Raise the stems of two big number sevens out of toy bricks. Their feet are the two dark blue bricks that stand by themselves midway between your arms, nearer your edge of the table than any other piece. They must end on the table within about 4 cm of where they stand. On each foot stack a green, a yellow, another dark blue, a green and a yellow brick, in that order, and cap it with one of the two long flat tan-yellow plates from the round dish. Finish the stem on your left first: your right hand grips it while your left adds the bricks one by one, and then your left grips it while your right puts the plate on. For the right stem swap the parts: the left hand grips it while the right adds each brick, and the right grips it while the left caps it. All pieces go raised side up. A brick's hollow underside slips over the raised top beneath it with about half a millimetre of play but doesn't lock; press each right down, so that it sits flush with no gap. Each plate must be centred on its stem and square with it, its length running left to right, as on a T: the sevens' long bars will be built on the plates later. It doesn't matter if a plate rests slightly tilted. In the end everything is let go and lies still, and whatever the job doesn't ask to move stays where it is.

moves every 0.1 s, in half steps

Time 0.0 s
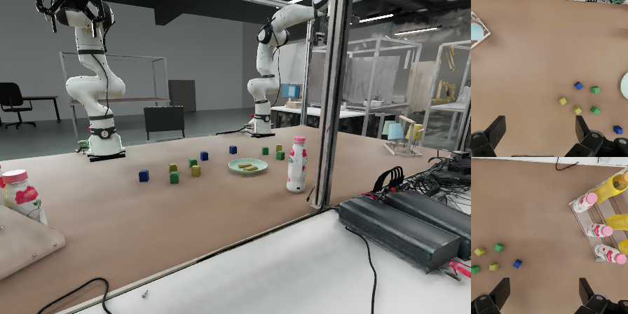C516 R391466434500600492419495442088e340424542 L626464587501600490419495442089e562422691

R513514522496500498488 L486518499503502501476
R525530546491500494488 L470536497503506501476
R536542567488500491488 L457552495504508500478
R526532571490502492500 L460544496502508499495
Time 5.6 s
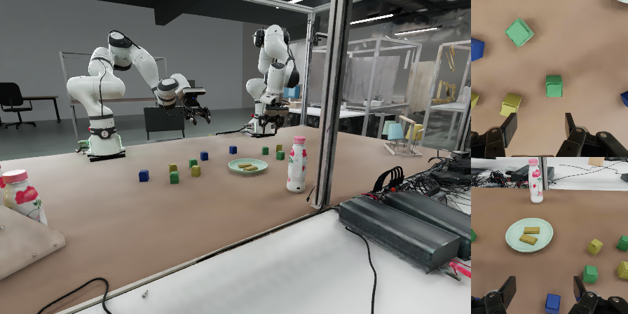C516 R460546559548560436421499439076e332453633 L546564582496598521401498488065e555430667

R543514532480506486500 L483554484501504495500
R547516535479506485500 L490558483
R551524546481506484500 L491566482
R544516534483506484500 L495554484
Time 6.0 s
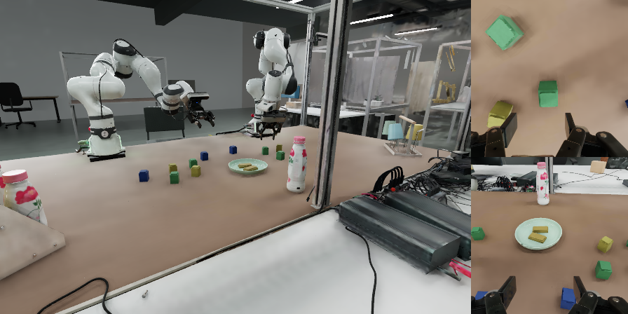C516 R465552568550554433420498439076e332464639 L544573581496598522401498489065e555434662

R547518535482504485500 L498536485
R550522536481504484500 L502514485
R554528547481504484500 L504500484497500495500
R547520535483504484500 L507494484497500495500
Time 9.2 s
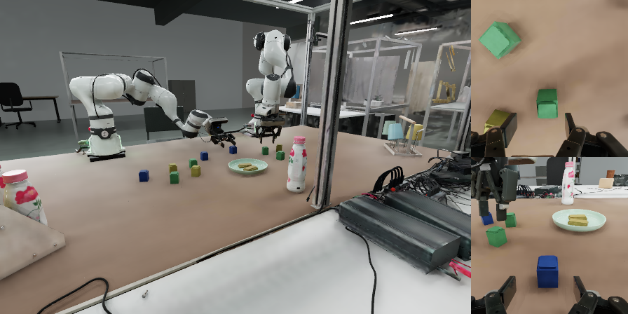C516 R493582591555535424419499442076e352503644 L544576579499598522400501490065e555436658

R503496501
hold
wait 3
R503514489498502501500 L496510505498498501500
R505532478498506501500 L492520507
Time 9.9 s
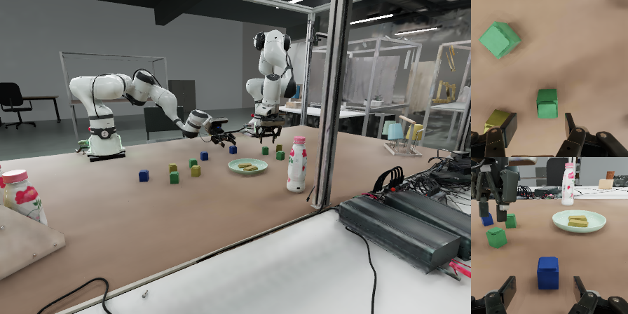C516 R493582590554534423419499442076e352504644 L544576579499598522400501490065e555436658

R515534470 L489530509498496501500
R522534466 L486540508
R526528466e542500484 L487548506
R524520469e540490485 L490552503
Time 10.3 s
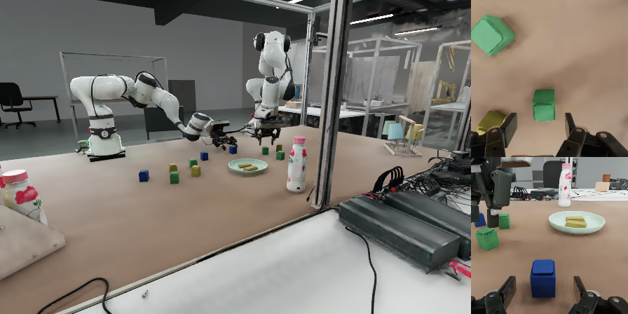C516 R495585584553532421417498444076e356507642 L542580581498597522401500489065e555437657

R520516479 L494548501
R512514493508498502500 L497544499
R505512504508498502500 L499536498
R499512510508498502500 L501532497
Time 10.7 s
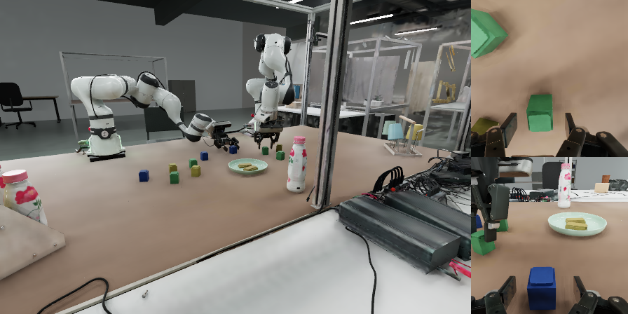C516 R498586582553531421417498444076e359507641 L542585581497597523401500489065e556439654

R497510511507498503500e512468497 L501530497
R497510511507498503500e514464496 L502530496
R494512509509500504500 L501524497
R495510508510500505500 L501520495
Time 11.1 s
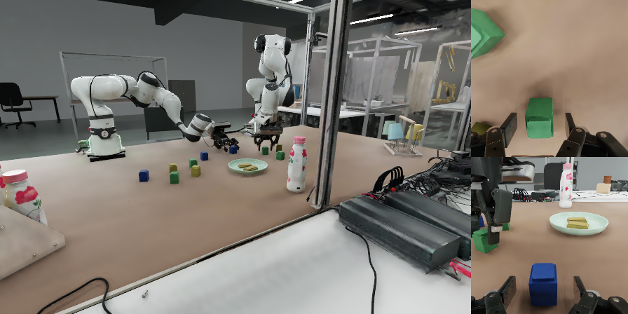C516 R498587583554531422418499443076e360506641 L542587581497597523401500489065e556440653

R496504505508500505500 L501516495
L501514495
R496500498 L501512495
R495502496e505482497 L501512495
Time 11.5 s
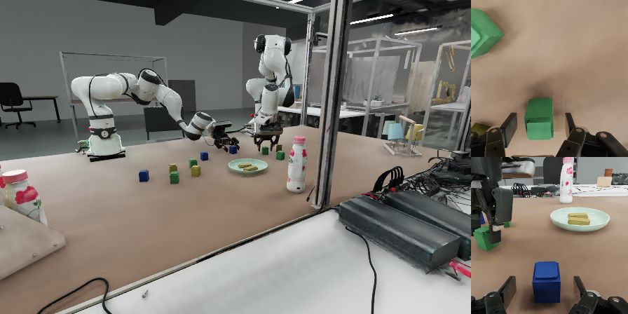C516 R498587583553535423418499443076e361502640 L542588581497597523401500489065e556441653

R495502496e505486497 L501514495
R495502496 L501514495
R498500497 L501512497
R499498498501500497478 L500510500499498498484
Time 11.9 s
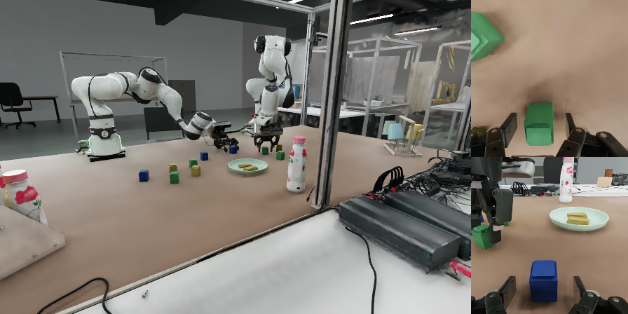C516 R497587583553535423418499443076e362500640 L542589581498598521401500489064e556441652

R502498499501500497478 L499504503499498498484
R502498499499500498460 L499500503500498500460
R502498499499500498460 L501498502500500500460
R502498499499500498460e505492497 L501498502500500500460
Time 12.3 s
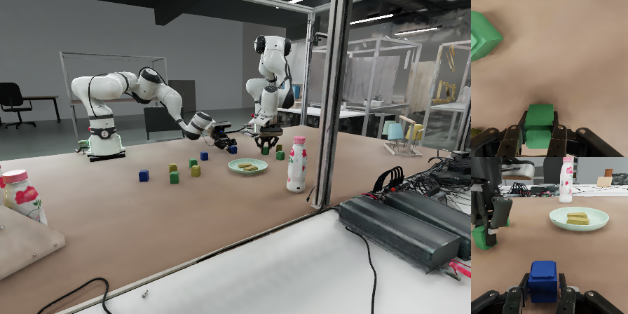C516 R497587583553534423418499443036e362500640 L542590581498598521401501488032e556442652

R500498500500500500460e505492497 L501498502500500500469
R500500500500502500468 L501498502500500500469
R500500500501502502468 L501498502500500500469
R499500498501502502468
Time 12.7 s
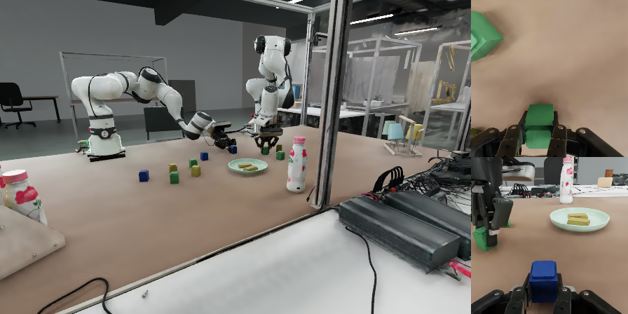C516 R497587583553534423418500443032e362500640 L542590581498598521401501488032e556442652

hold
hold
hold
hold
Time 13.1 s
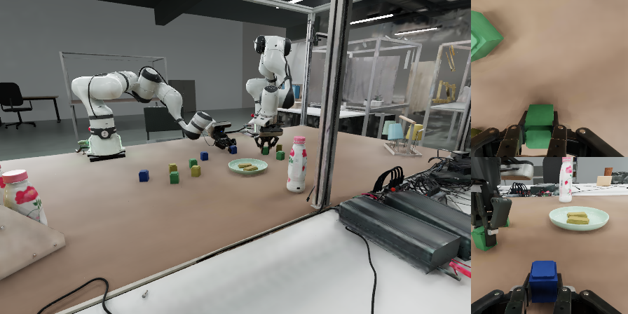C516 R497587583553535423417500444032e363499640 L542590581498598521401501488032e556442652

hold
hold
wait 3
R502502503498502501490 L501468502501496502490
R502502503498506501490 L501438502501494502490
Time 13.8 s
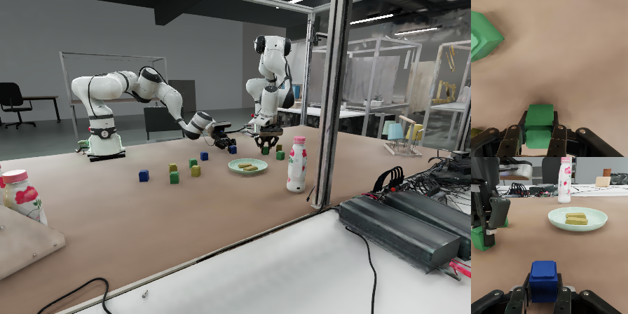C516 R497587582552534422417499444032e363499640 L542589580498598521401501488032e556441653

R502506503498510501490 L499410503502492503490
R505506504500508500490 L475400508504482507490
R507508503 L444402513504472511490
R507508500 L432422515506472513490
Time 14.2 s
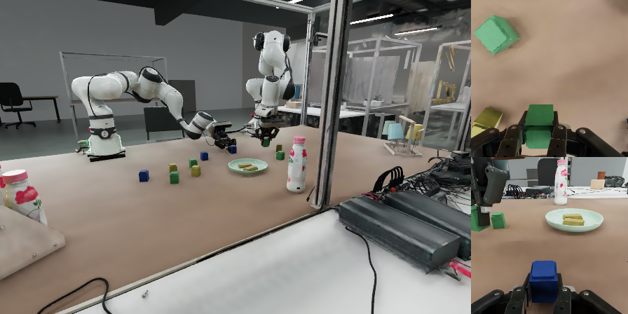C516 R497587583549533420415499447032e364499639 L540576580496598520402500480032e555436658

R504508500 L415452518506474513490
R503506498e510494494 L404474518507474512490
R503506501e510492494 L394488517507476512490
R503504501 L385492515507476512490
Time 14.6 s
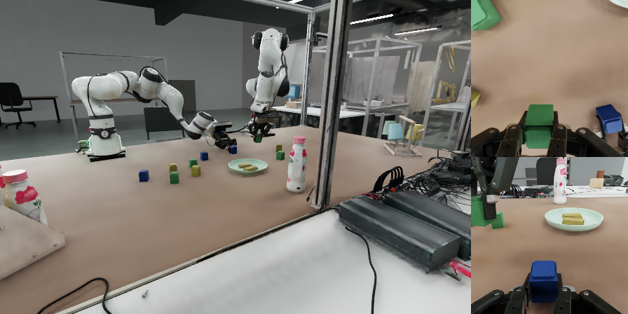C516 R497587582549534419415499448032e365499639 L529572582491597521405498468032e552434661

R501504502 L383492512506476513490
R501504502 L384492509506474513490
L389494506504474514490
R498504501 L397496504504476514490
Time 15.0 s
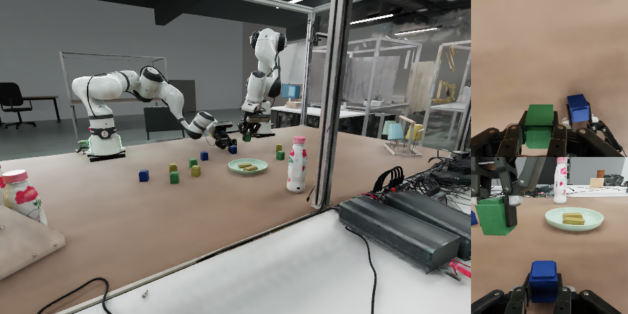C516 R497587583549534420415498448032e365498638 L514572584485597522409496458032e549434661

L408498502503478512490
L420498499503482512490
L433500498502484511490
L446508495503488510490
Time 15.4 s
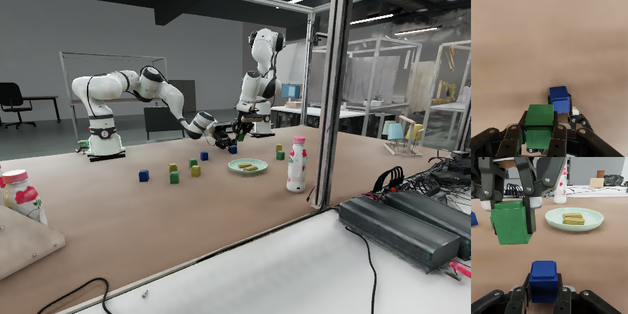C516 R497587583549534420415499448032e365498638 L505571585482596521413494451032e547434661

L455516495503490510490
L461520493503492510490
Re505492497 L461524493502492511490
Re505490497 L460524492502492511490
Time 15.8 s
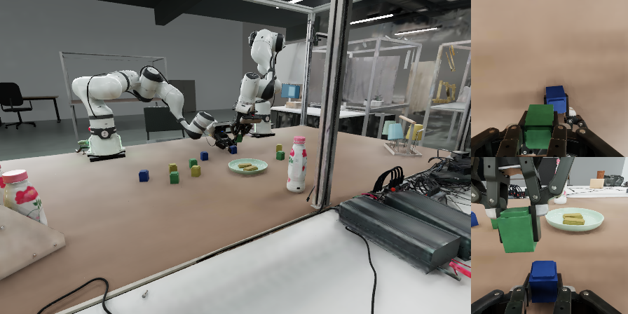C516 R497587583549533420415499448032e366498638 L503573586481596520414494450032e547434660

L460522492503492510490
L461522493503494510490
L463516492503494510490
L466510490502494508490
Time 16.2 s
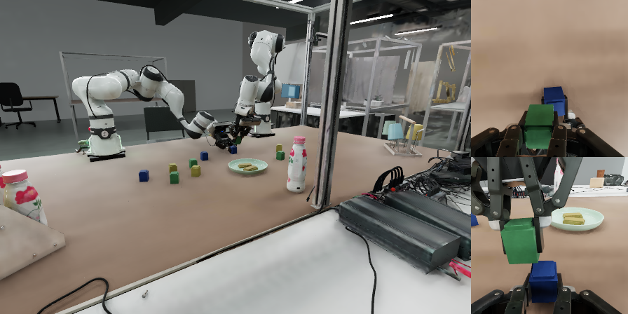C516 R497587583549534420415499448032e366497638 L502576586481596521414494449032e547435659

L468506489502494508490
L469504488501494509490
L469502488501496509490
L470504490502496508490
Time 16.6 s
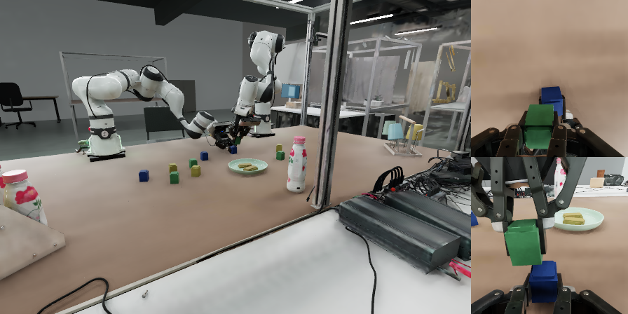C516 R497587583549534420415499448032e366497638 L501576586480596520415493447032e546436659

L476504491502498508490
L482504490501498506490
L488502488
L495500491
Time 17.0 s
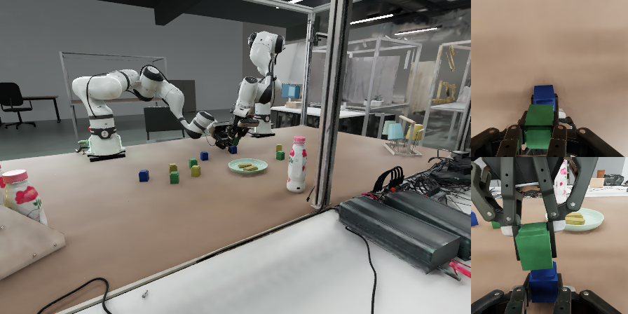C516 R497587583549534420415499448032e366497638 L498577585477595521416491446032e546437657

L500498496
hold
L502498503
L502498503
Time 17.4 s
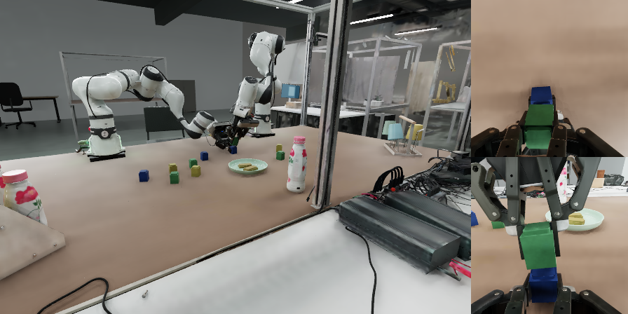C516 R497587583549534420415499448032e366497638 L498577584476595521416491446032e546437657

L502498503
L502498503
L502498503
L502498503
L502498503
L502498503
L505502504
L505508504
L505512504502498499490
L505516504502496499490
L505516504
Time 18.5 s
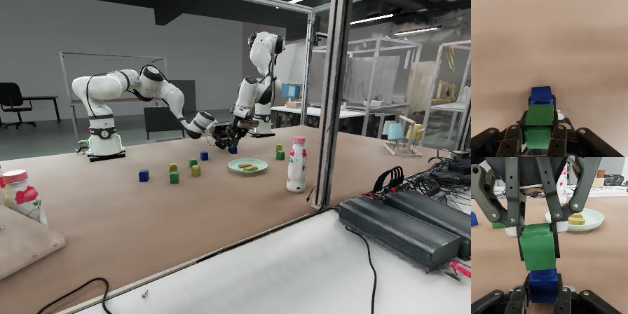C516 R497587583549534420415499448032e366497638 L498577585476595521416491446032e546437657

L507514503
L507512500
L506510499
L506508499
L504508500
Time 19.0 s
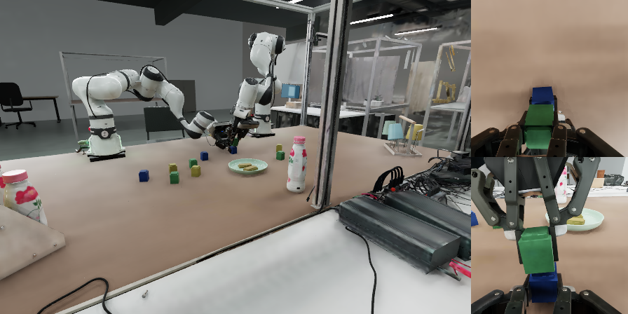C516 R497587583549534420415499448032e366497638 L498578585476595521416491446032e547438656

L504508500
L502506499
L502504499
hold
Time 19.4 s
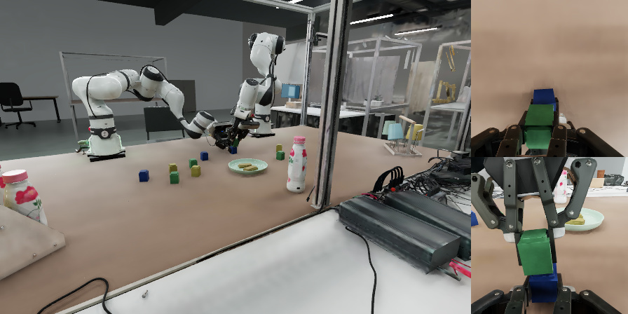C516 R497587583549534420415499448032e366497638 L499579585476595521417491445032e547438656

hold
hold
hold
L500504500
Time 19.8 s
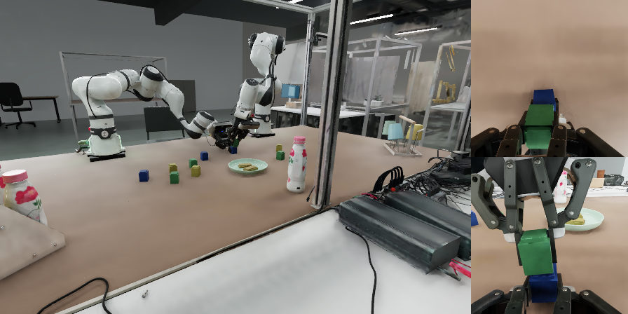C516 R497587583549534420415499448032e366497638 L499579585476595521417491445032e547438656

L500508500504500502490
L497508507
L496508512
L493508519
L491508524
L489506525
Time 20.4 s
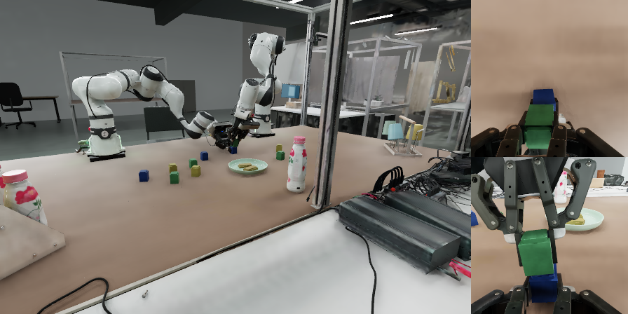C516 R497587583549534420415499448032e366497638 L498579585475595521418491444032e547438656

L489506525
L485506521
L484506517
L480506510
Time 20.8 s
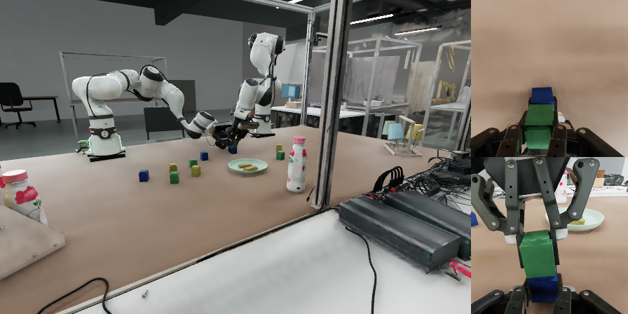C516 R497587583549534420415499448032e366497638 L497579585475595521418491444032e546438656

L480506502
L479506501
L479506496
L478506495
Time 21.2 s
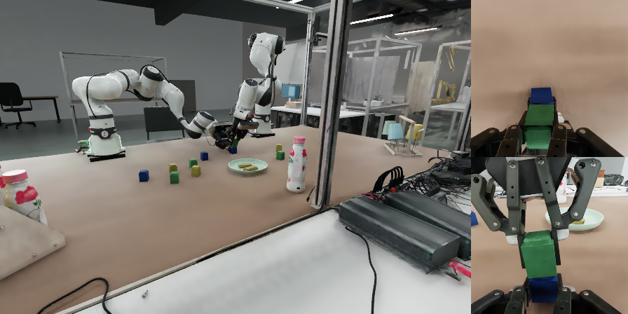C516 R497587583549534420415499448032e366497638 L497579585475595521418491444032e546438656

L479506496
L479506501
L482508501
L486510504
L486510504
L486510504
L486510504
L486510504
L486510504
L486510504
L486510504
L486510504
L488510503
R502502499 L488510503
R502502499 L488510503
R502502499 L488510503
R503502498 L488510503
R503502498 L488510503
R503502498 L488510503
R503502498 L489514502502502499490
R503502498 L489518502499500498490
R503502498 L489518502499500494490
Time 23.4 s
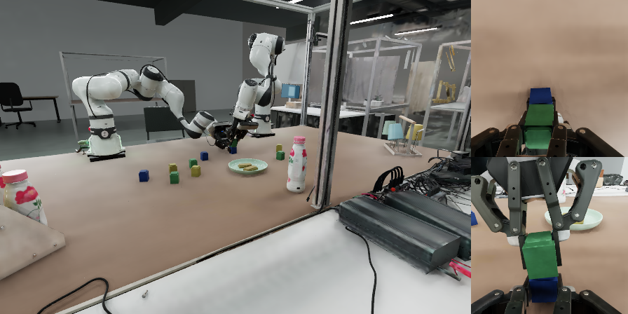C516 R497587583548534420414499448032e366496638 L496579585475595521418491444032e546438655

R503502498 L488518503498500489490
R503502498 L489518502498502485490
R503502498 L490518503497502483490
R503502498 L494516501496502481490
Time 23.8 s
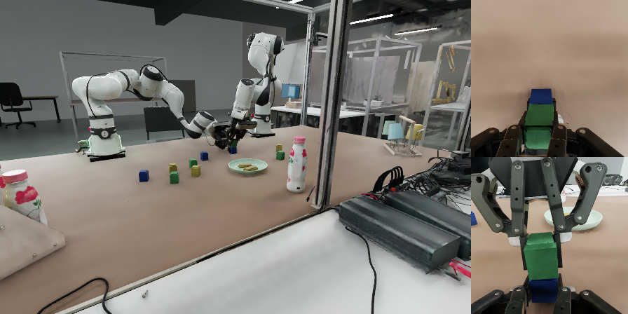C516 R497587583548534419414499448032e366496638 L496580585481596520418495444032e544438656

R503502498 L497514502496502481490
R503502498 L498512501496502486490
R503502498 L501508502498502492490
R503502498 L503508501498502497540
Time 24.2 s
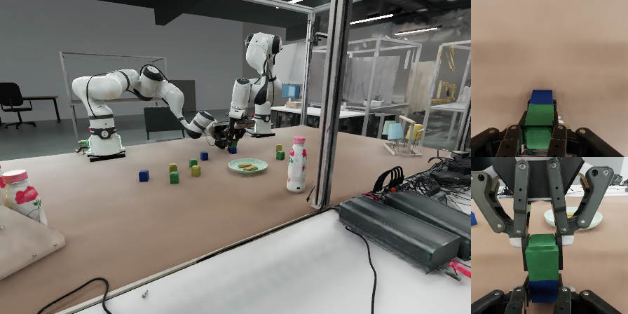C516 R497587583548534419414499448032e366496638 L496580585486597519417499444032e542438656

R503502498 L503506501498502497540
R503502498 L503506501498502497540
R503502498 L503502498498502497530
R503502498 L513476487498502497517
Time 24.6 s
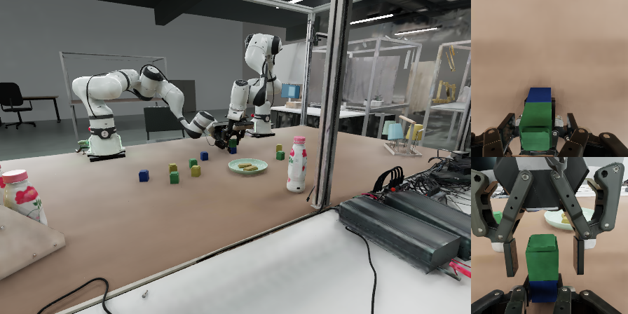C516 R497587583548534419414499448032e366496638 L494582587486597521417500444071e541439655

R503502498 L523450477
R503502498 L530420468
R503502498 L538396466
R503502498 L542396472
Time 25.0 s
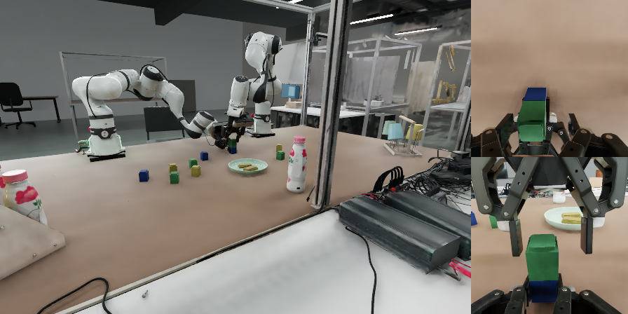C516 R497587583548534419414499448032e366496638 L495576583486597520417499444073e542438657

R503502498500498500540 L568406485498492497492
R503502498500498500540 L590422497498484497492
R503502498500498500540 L590440506498482497493
R505498497499498498536 L599458520501476497500
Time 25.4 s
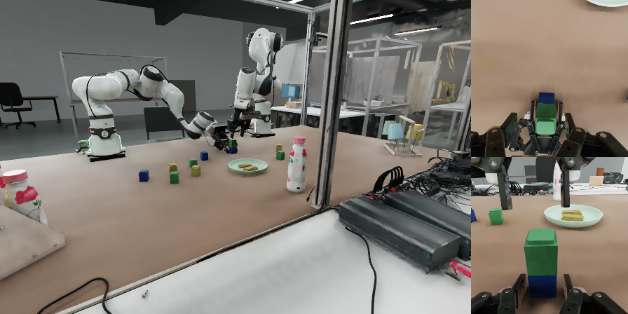C516 R496589583548535420415499448058e366496638 L503568579486597518421500439065e544434661

R508490498499498498524 L601468532501474497500
R508488498499498498511e503496498 L607474538501470497500
R507486496 L611476540499468498500
R504486495 L612478538496466498500
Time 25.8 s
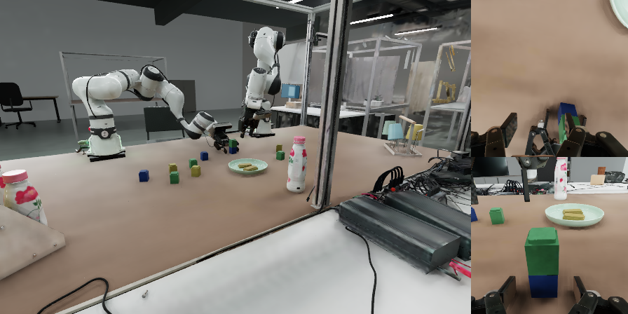C516 R497589583549535420415499447076e367496637 L517568583484597518430502429065e548431665

R505486497 L612478538495466499500
R503476498496500498500 L609478537495466499500
R502464499495500496500 L609476537495466499500
R498456501495500496500 L608476535496466498500
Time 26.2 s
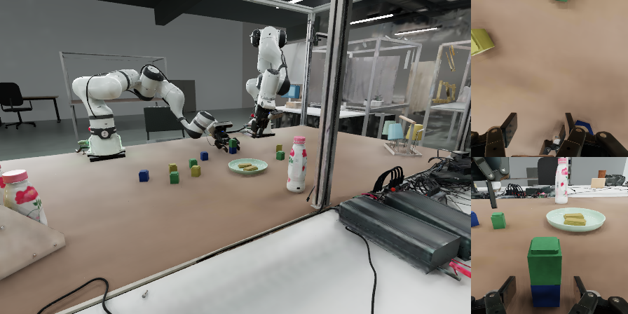C516 R498587582550534420415499447076e367496637 L532569586482597515443502418065e551429669

R495452503493500497500 L606476536496466498500
R488450503493500497500 L606478536496466498500
R483448503493500497500 L603478536495466499500
R481460500 L602484537495464499500
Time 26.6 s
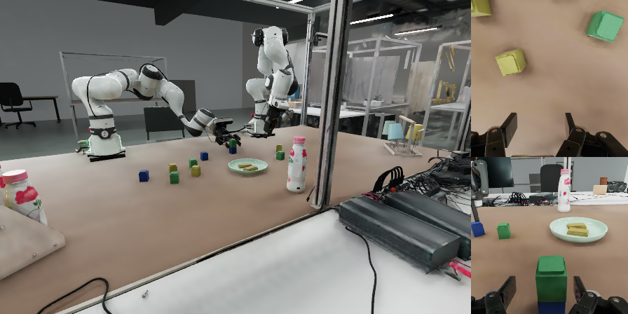C516 R500580583552530420416500446076e365495638 L547569589480597512457502410065e554427673

R479474501 L598490534495464499500
R481486500 L588492533496466498500
R483492499 L563488527496476498500
R486492499 L543496521495484499500
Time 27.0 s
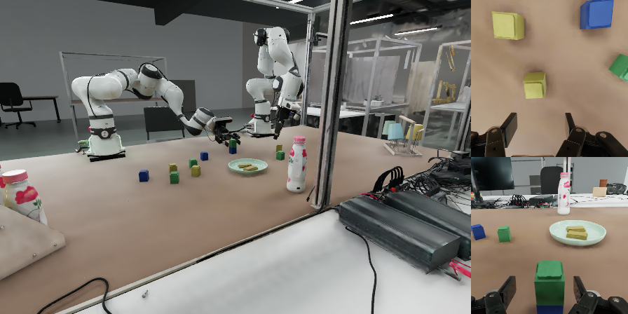C516 R499579582552530420416500446076e364494639 L559572593480598509471503404065e557427674

R486492499 L525504515495490499500
R487492501 L520510514496494500500
R488492500 L520514514496494500500
R493494500 L522514510
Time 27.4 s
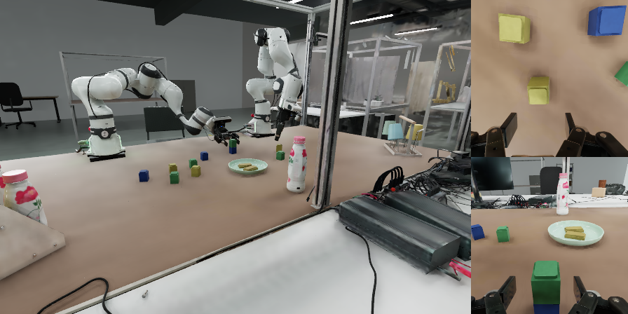C516 R498578583551530420416499446076e363493639 L560574594480598507474502403065e557427674

R497496499 L523514507
L522514505
L522512505
L522512505
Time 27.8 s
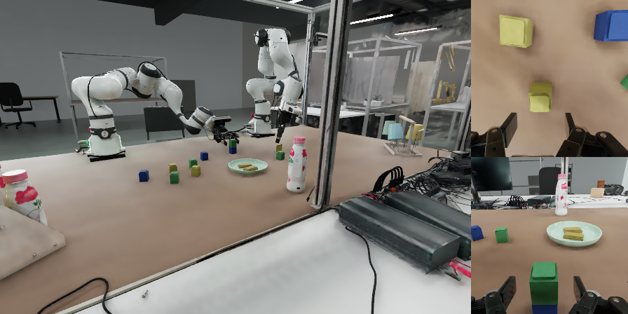C516 R497577583551529419415499447076e363493639 L561578595480598507476502403065e558428672

L521508504
L518502503
L518496503
L517492501
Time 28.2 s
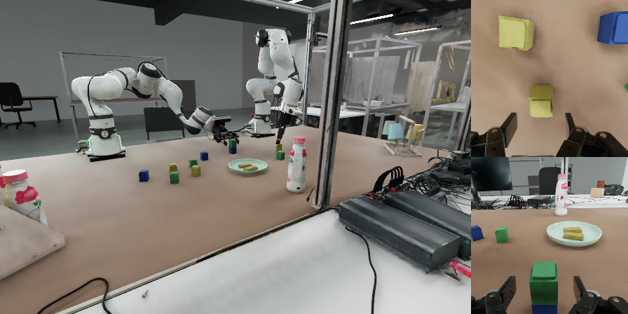C516 R497577583551529419415499447076e363493639 L562580595480598507476502403065e558429670

L517490501
L513490502
L508490502
L502490503
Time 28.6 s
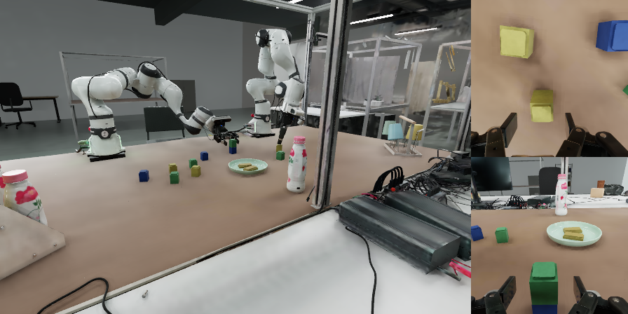C516 R497577583551529419415499447076e363493639 L564579595480598506475501403065e559429671

L499490503
L498490504
L498492504
L496494505
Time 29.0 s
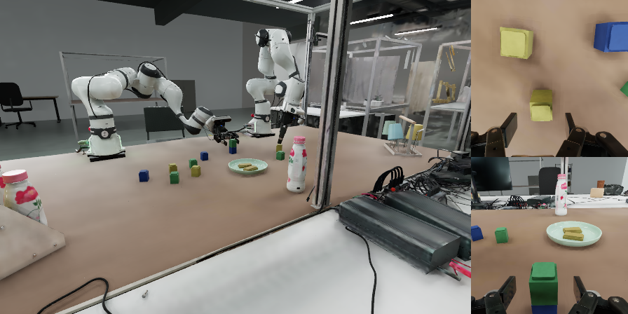C516 R497577582551529419415499447076e363493639 L564578594480598505475500403065e559428671

L497498507
L496500505
L497500502
hold
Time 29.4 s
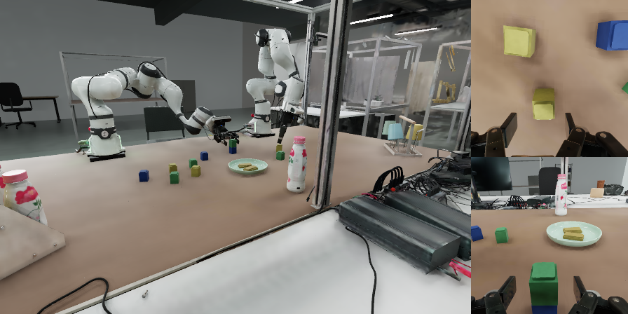C516 R497578582551530419415499447076e363493639 L564578595480598505475500403065e559428672

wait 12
R498498501 L501518497
R496498500 L501532497
R496498500 L501542497
R496498500 L502548496
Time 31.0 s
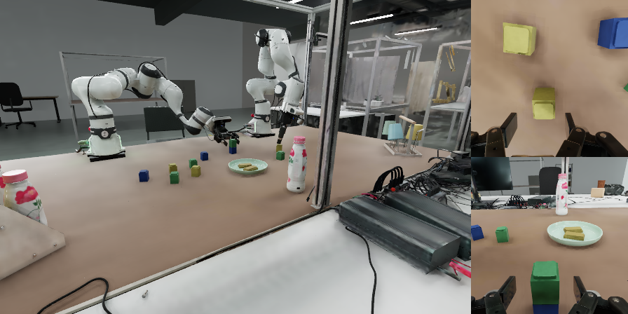C516 R497578583551529419416499446076e363493639 L563579596479598506476501403065e559428671

R496498500 L503552493
R496498500 L505550492
R496498500 L505546490
R496498500 L504542488
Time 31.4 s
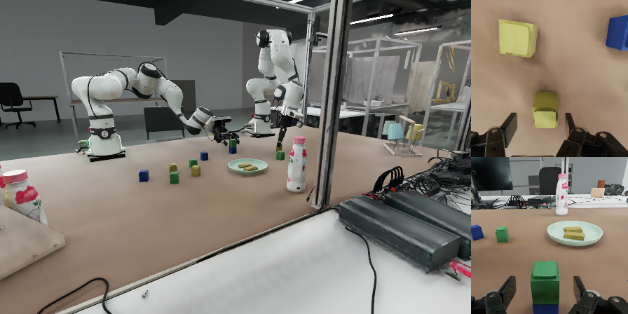C516 R497578583551529419416499446076e363493639 L563584596479598506476501403065e559430668

R496498500 L504540488
R496498500 L505534485
R496498500 L506530487
R497498499 L506526487
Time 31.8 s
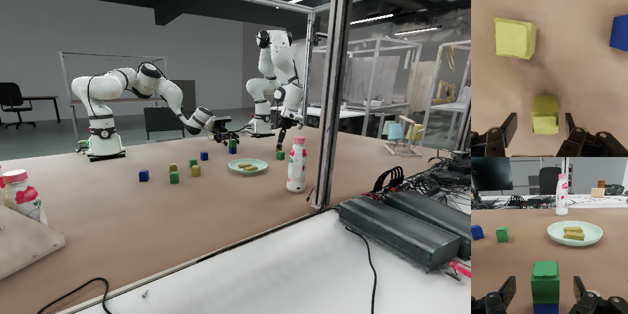C516 R497578583551529419416499446076e363493639 L563586596479598506476501403065e560431667

L506524487
R498500497 L506522487
R498500497 L506522487
L506522487
R499500498500500500478 L506522487499500498484
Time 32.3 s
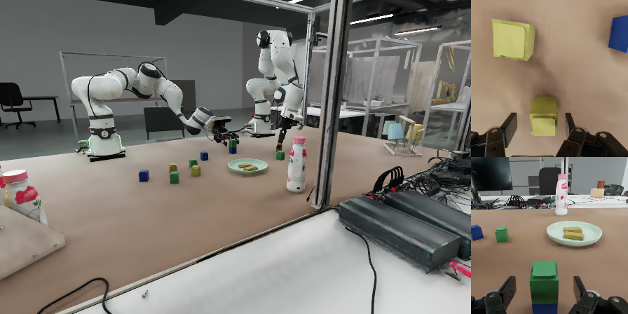C516 R497578583551529419416499447076e363493639 L563587596480598506476501403064e560431666

R499500498500500500478 L505522490500500500484
R500500500500500500460 L502516492500500500460
R502500499500500500460 L501510495500500500460
R502500499500500500460 L501502497500500500460
